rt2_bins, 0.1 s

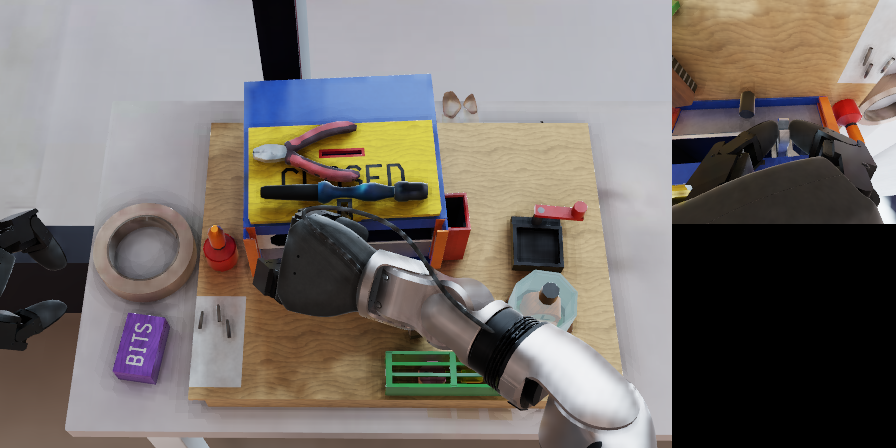R 356 54 91, 50 14 -86, -13 99 9, 9, tips -10 69 124, -10 86 122, -47 34 57. L 287 266 190, 27 -62 -74, 95 3 32, 26, tips 25 60 120, 28 93 125, 51 33 44. Camera 3 2 892, 45 3 -89, 4 -100 -1

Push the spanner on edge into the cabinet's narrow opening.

0 130 128 128 128 128 128 255 128 128 128 128 128 128 128 128 128 128 128 128 128 128 128 168 128 128 128 128 128 128 128 128 128
